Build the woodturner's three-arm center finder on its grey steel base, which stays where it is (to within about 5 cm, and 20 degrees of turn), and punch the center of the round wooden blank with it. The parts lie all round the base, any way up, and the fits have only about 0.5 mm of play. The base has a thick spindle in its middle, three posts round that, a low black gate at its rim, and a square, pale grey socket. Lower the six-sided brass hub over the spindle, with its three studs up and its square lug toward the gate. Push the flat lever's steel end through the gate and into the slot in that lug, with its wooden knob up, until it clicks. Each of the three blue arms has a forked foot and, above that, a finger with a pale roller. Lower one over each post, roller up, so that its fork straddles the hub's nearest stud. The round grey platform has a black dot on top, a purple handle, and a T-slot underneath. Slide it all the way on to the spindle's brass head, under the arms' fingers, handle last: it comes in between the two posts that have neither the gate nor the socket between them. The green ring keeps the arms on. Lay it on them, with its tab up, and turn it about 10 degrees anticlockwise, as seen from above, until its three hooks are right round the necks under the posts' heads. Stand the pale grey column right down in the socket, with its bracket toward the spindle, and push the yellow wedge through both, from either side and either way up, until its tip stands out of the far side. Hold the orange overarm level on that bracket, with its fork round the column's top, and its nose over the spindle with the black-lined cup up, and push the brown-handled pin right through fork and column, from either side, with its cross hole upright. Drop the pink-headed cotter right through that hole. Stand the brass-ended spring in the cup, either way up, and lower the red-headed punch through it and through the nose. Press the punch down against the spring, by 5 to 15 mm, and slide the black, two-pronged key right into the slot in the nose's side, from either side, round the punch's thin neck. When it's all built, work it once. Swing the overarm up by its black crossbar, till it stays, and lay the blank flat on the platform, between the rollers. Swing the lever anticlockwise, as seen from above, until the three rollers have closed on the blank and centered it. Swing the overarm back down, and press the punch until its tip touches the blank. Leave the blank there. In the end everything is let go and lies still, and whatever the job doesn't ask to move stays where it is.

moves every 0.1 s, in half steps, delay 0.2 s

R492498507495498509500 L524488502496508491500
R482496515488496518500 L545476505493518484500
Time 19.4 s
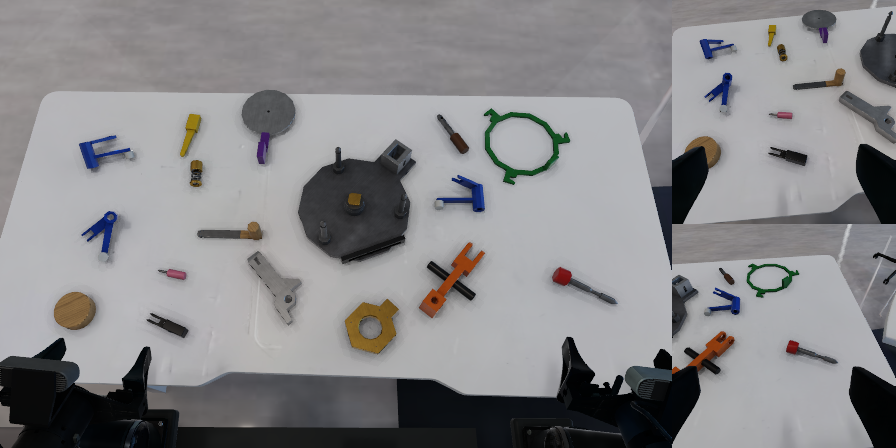C566 R579657279509553584599503487100 L425661280505558581599505491100

R469494526477496529500 L578454507488530473500
R460490535472494535500 L600442510483538465500
R448492544465496542500 L622422511479546456500
R439496548459496546500 L635410509477550451500
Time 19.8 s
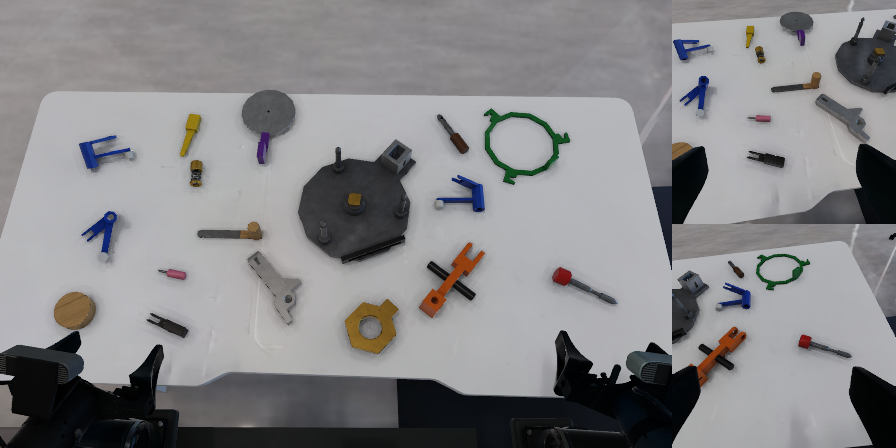C566 R576657282500562579598514489100 L434655282522561576597492479100

R430502552452500544500 L639398509475552447500
R424508554449502543500 L641392510474552444500
R418516553447506537500 L636386514474550444500
R420522554447510530500 L632382518474546444500
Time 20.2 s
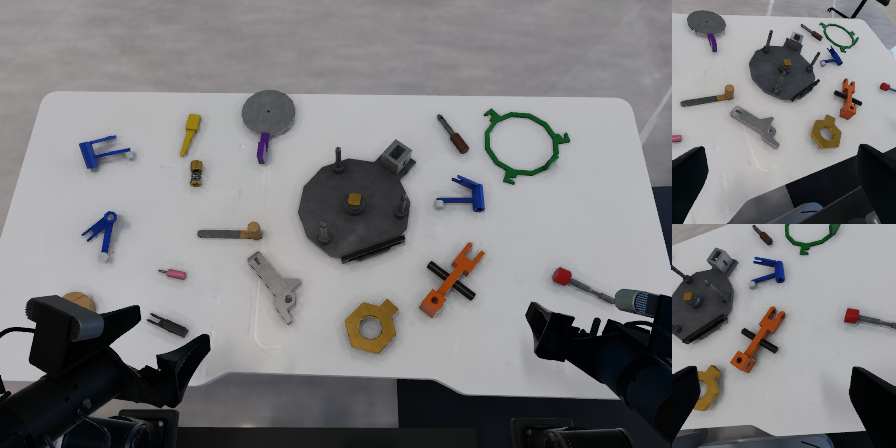C566 R564657290480577560592536485100 L456639284558559556582462457100

R409530548443510528500 L623382525476542445500
R404536545442512525500 L616384526476540445500
R398548539442514518500 L603396530477534451500
R395556533440516513500 L592406528480528454500
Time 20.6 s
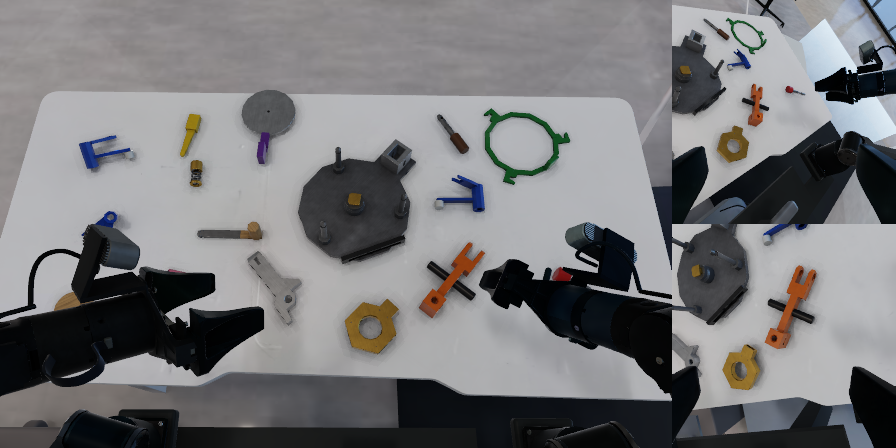C566 R550662298470589534585542467100 L476621288584544531554433448100

R393568523441518508500 L573440520486518467500
R391576515441520504500 L558468514493510480500
R395582503444520498500 L543488510496504491500
R398584498447520496500 L533494507
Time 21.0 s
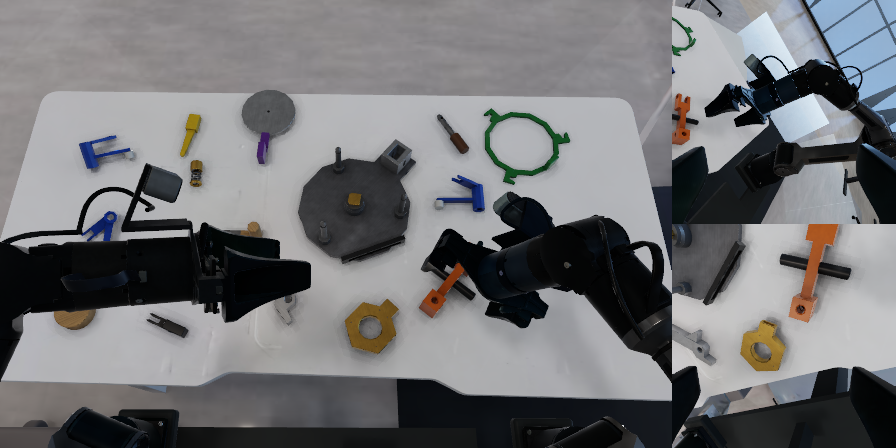C566 R533673302467594504579530447100 L489611292594529516533420450100

R411582492454518493500 L520496504
R421580486460518489500 L510498503
R438572484469514490500 L503498502
R450566483475512491500 L503498502
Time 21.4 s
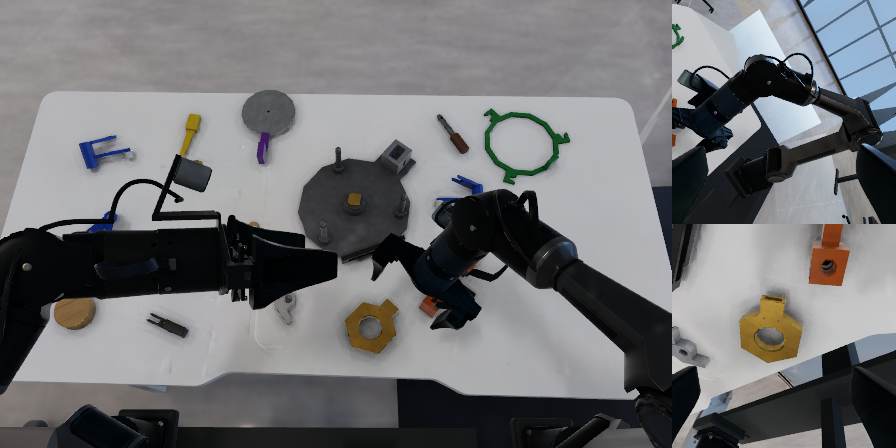C566 R518687301471594480575509434100 L493611293595528515532419452100

R466552488487508495500 L503498502
R475544491494506499500 L504498500
R486528497 L504498500
R493518496
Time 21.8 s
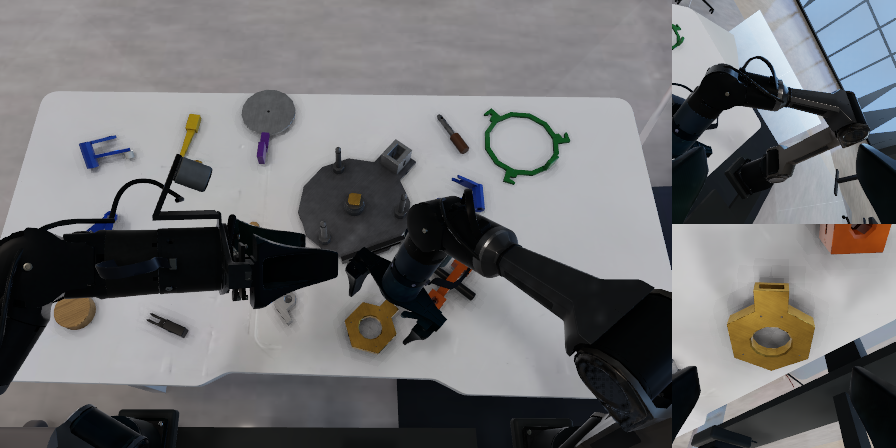C566 R512696298474593473572500430100 L493611293595528515532419452100

R497512496
R500510496
R500510496
R500508496
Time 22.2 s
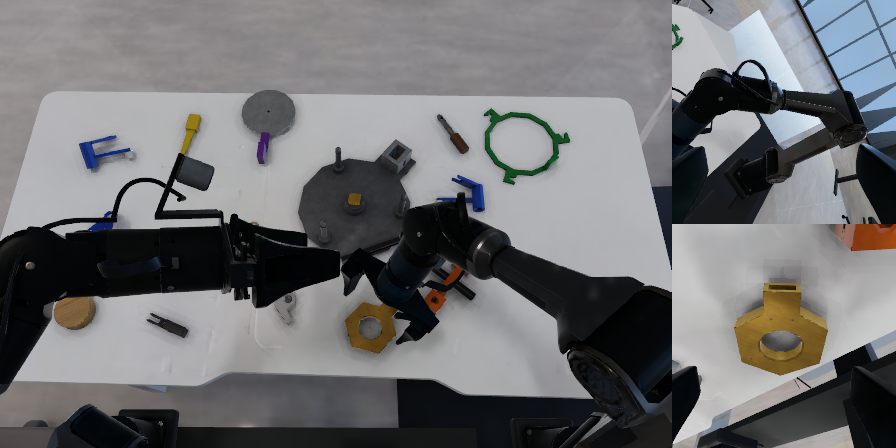C566 R511697299472593474571501429100 L494611293595528515532419452100

R502508497
R502504497
hold
hold
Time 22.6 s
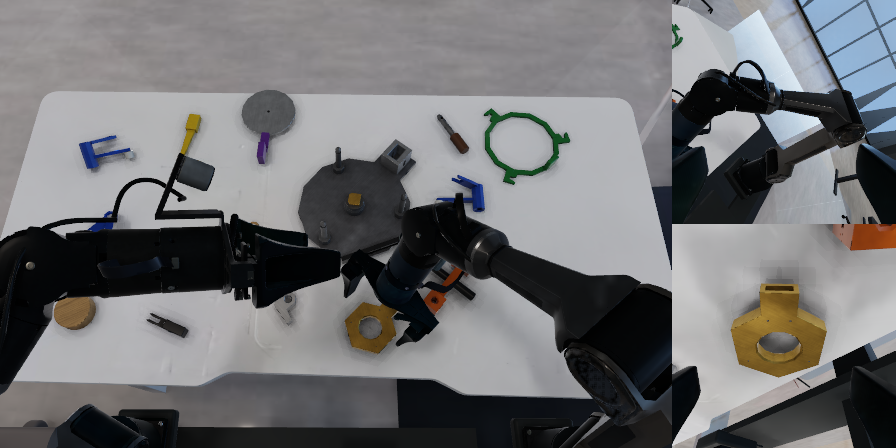C566 R511698298473592473571500429100 L494611293595528515532419452100

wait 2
R494514494
R488526489
R485538485
R483544489
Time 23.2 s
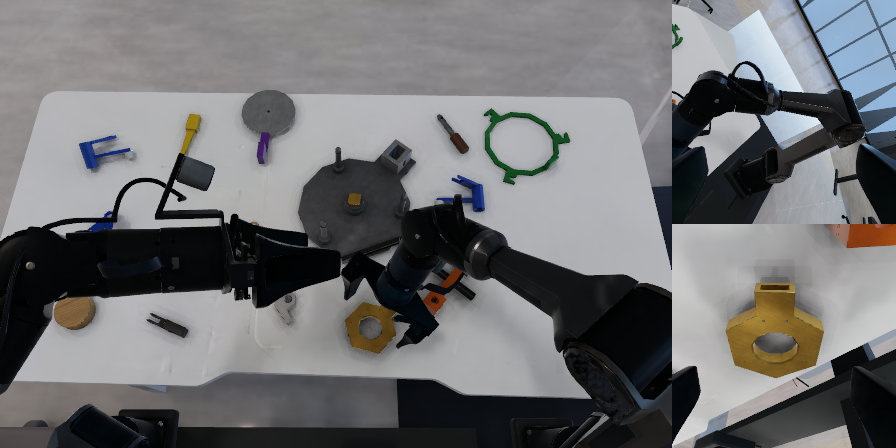C566 R511700297474592472571499429100 L494611293595528515532419452100

R485542490
R487538490
R490530494
R491522495
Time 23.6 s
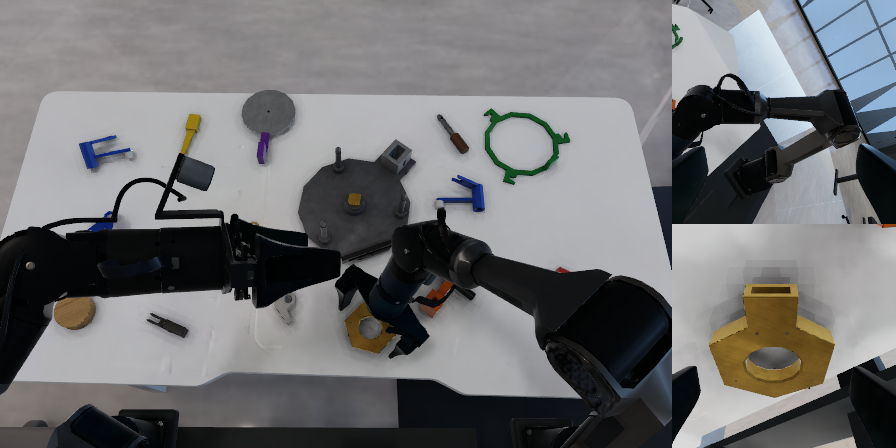C566 R508707295473592472570499429100 L494611293595528515532419452100

R495516497
R497510498
R498506499
hold
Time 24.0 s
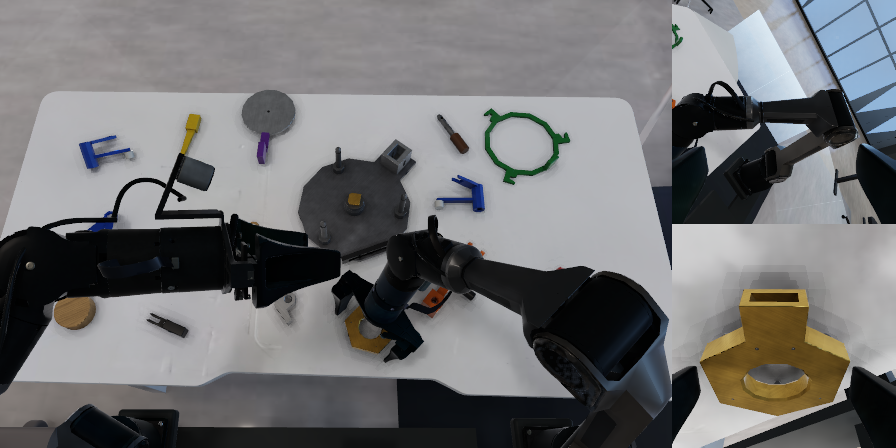C566 R507710294473592473570499429100 L494611293595528515532419452100

hold
hold
R500500500502496501460
R500500500500498500460
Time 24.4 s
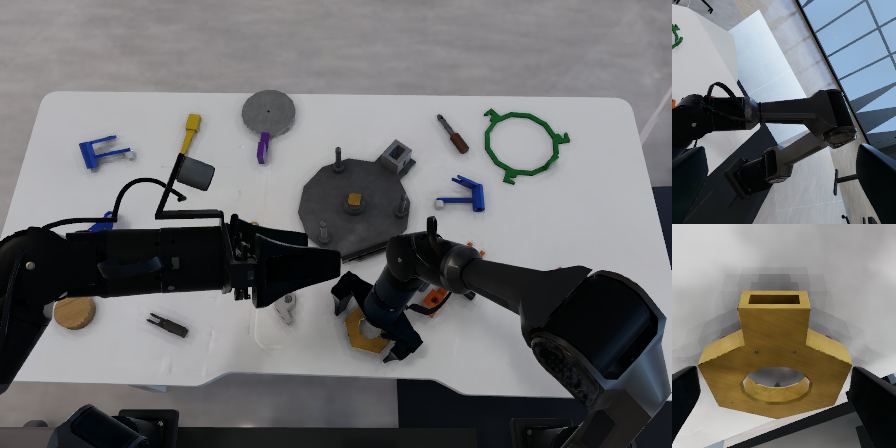C566 R507711294473592473570500429100 L494611293595528515532419452100

R500500500500498500460
R500500500500498500460
R499500502500500500460
R500500500500500500460
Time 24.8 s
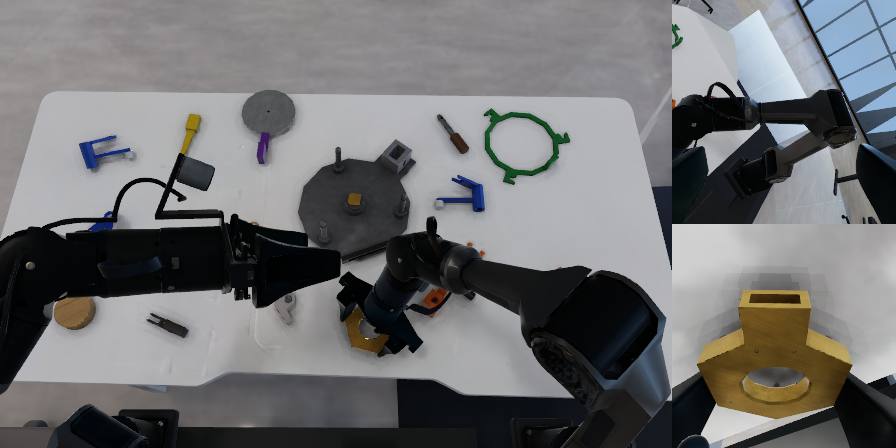C566 R507711294473592473571500429074 L494611293595528515532419452100

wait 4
R499478502
R499454502
R502422508513494505490
R502390517526488510490
R504374534548478520490
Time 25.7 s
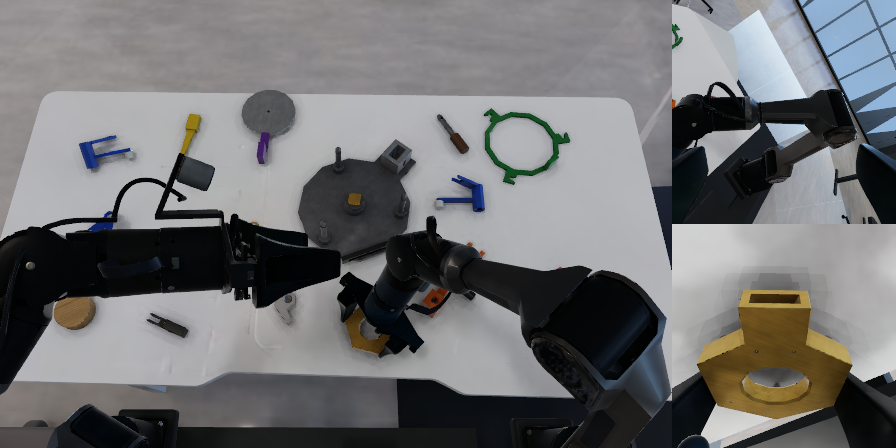C566 R508708293475593473572499430074 L494611293595528515532419452100

R507374541563470526490
R510386549575462526490
R510400556581460522490
R504404562586458518490
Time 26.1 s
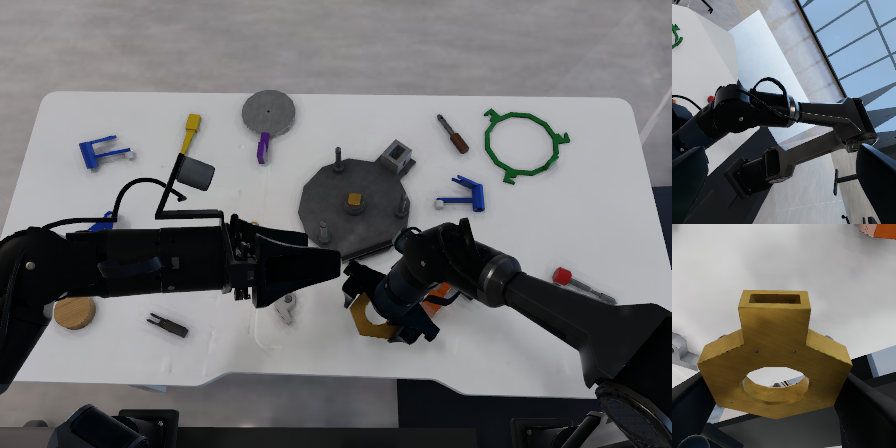C566 R510691298468594493580524445074 L494611293595528515532419452100

R501400564587458516490
R497394563590456516490
R497386560591456514490
R492380555593456510490
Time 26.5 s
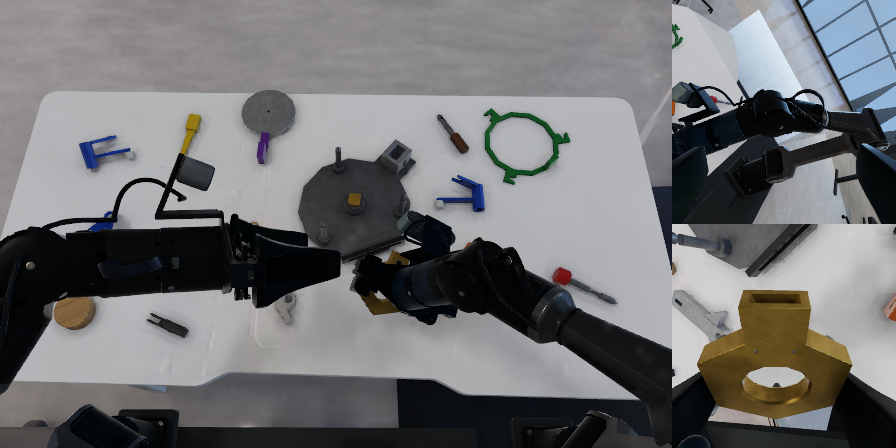C566 R512681305459589522587545481074 L494611293595528515532419452100

R491372550594458509490
R488364542596458508490
R488358534596458508490
R485352524599460507490
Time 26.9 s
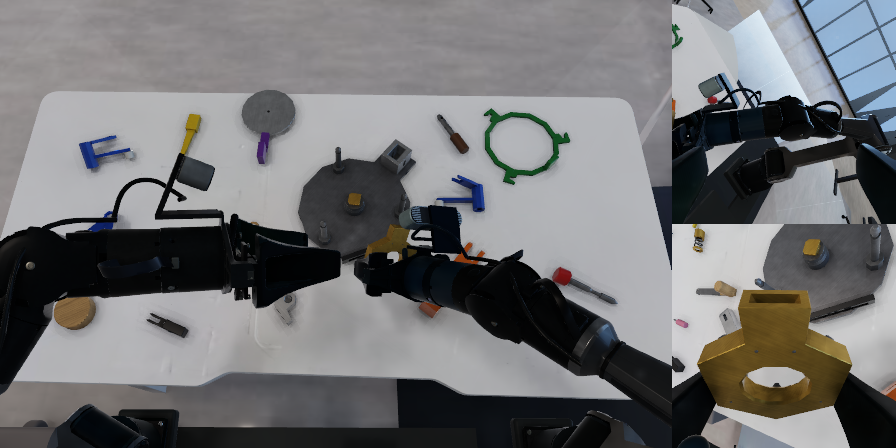C566 R512669311450574546587544524074 L494611293595528515532419452100

R485346515600460505490
R485342503600462505490
R483338493600462505490
R484338480602464506490
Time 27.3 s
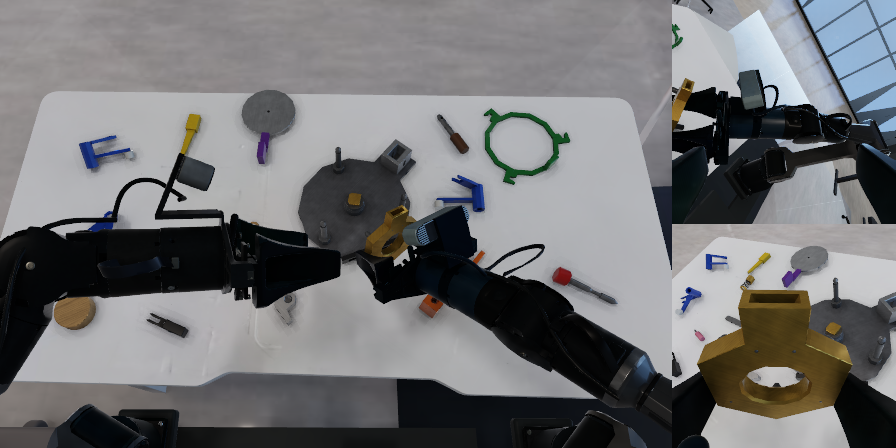C566 R512655314440551561578521559074 L494611293595528515532419452100

R483338468603464504490
R481344455603466504490
R482346446603468504490
R483354440599470507490
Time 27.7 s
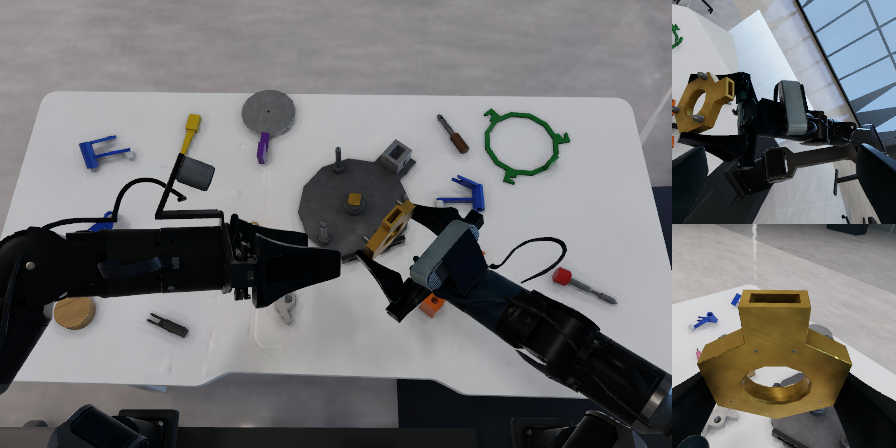C566 R509640310428526564562483576074 L494611293595528515532419452100

R487360438594472509490
R486374435586474509490
R484388434580474508490
R484402438569478508490
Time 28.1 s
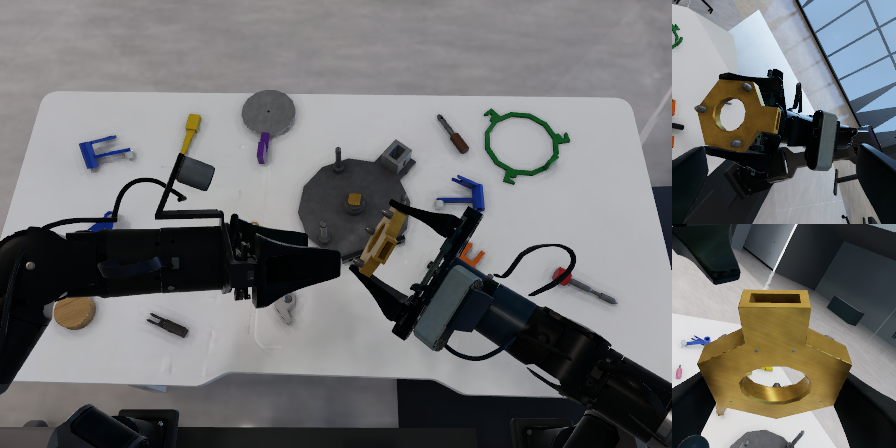C566 R506628303418503557547446570074 L494611293595528515532419452100

R484412446559480510490
R488422452548482513490
R490430460539484512490
R494438469526488515490
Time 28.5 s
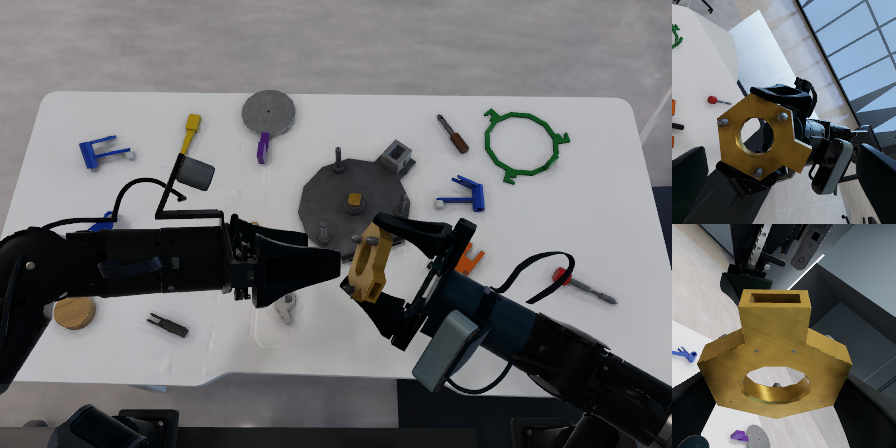C566 R502622297412492547537426556074 L494611293595528515532419452100

R498446478517492514490
R503446483512494516490
R504446484511494517490
R503446486508494518490
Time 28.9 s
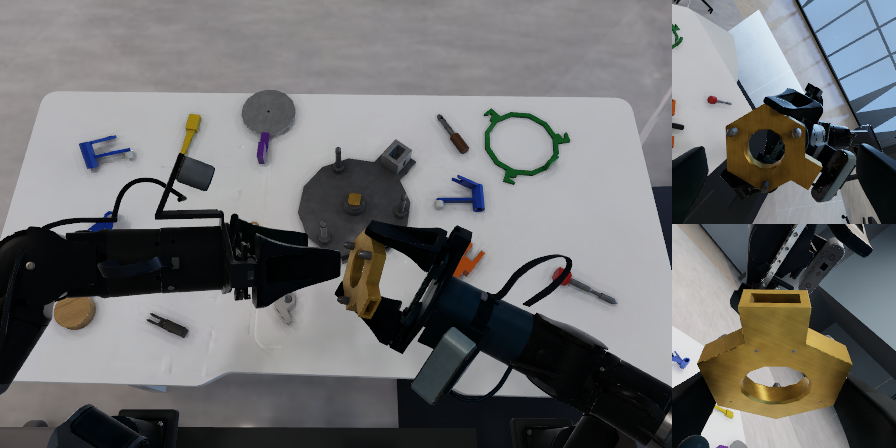C566 R501621295411490543534421551074 L494611293595528515532419452100

R503446486508494518490
R504454489507496516490
R505464491505496512490
R505476496503498506490
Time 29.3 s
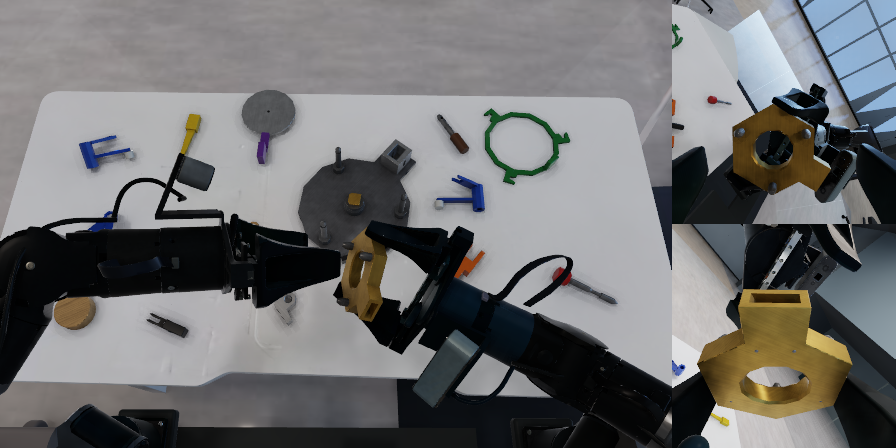C566 R500618294410484541536421549074 L494611293595528515532419452100

R504486497
R504494500
R504498500
hold
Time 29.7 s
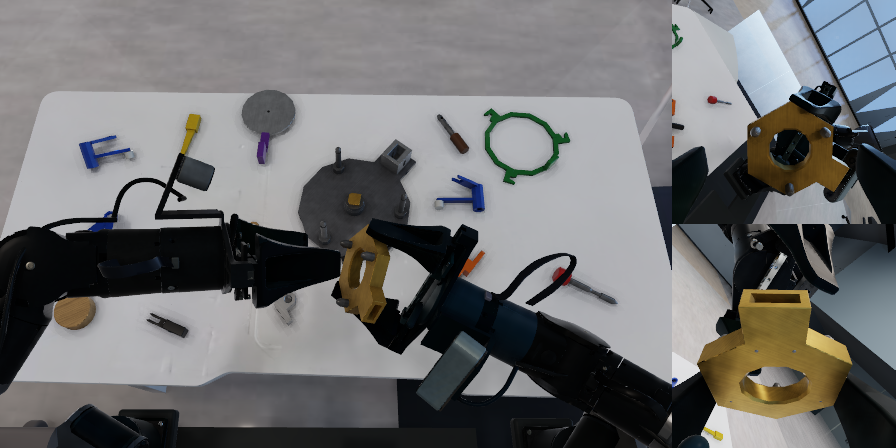C566 R500615293410481539538422549074 L494611293595528515532419452100

hold
hold
hold
L505498496503500499500
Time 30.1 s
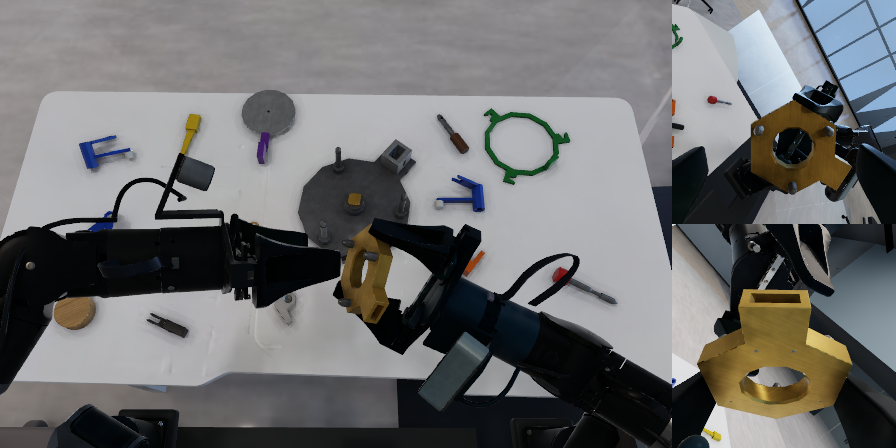C566 R501615293410481540538421549074 L494611293595528515532419452100

L513498493505500498500
L517498491505500498500
L518502492505498498500
L524508497
L532514504
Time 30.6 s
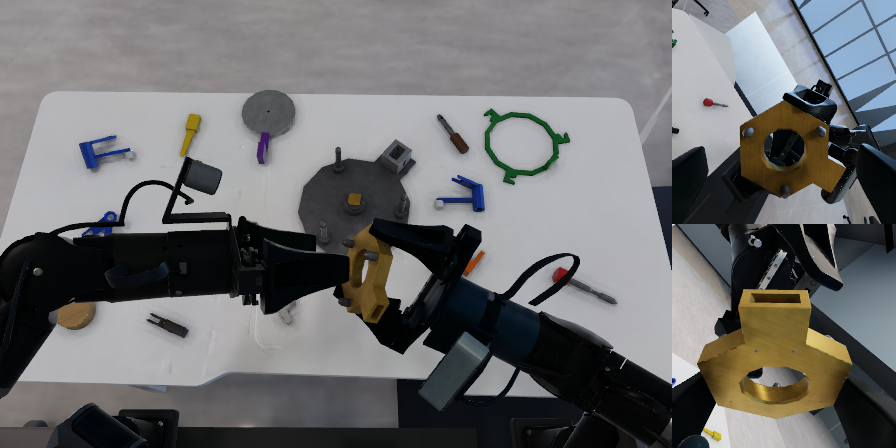C566 R501615293410481540538421549074 L497610292595526515530419449100

L532516509
L531518510
L523516508
L518512505
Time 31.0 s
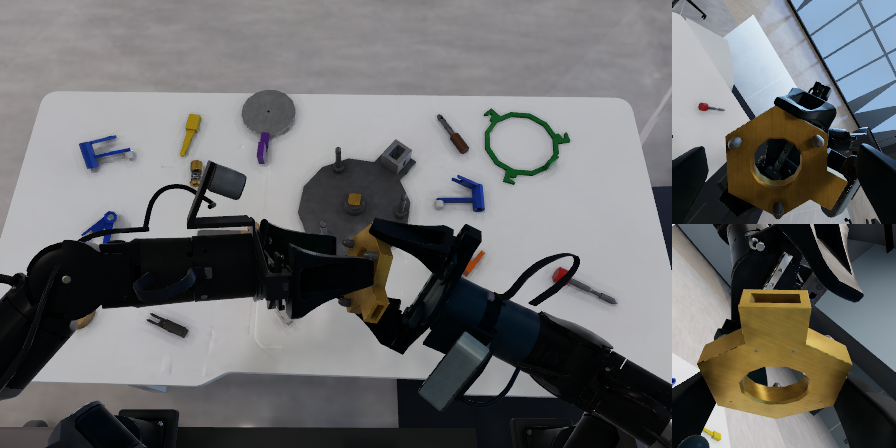C566 R501615293410481540538421549074 L502611292595526516530420449100

L511508504
L508506502
L503504502
L502504501
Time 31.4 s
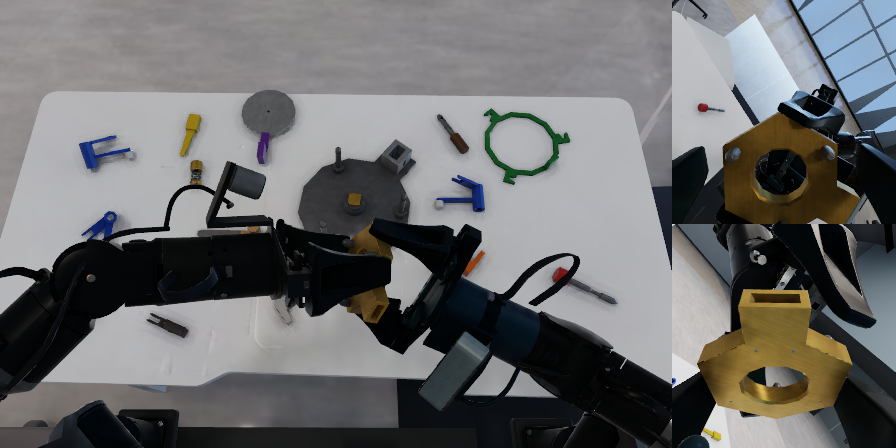C566 R501615293410481540538421549074 L505612293595526516530420449100

hold
hold
hold
hold
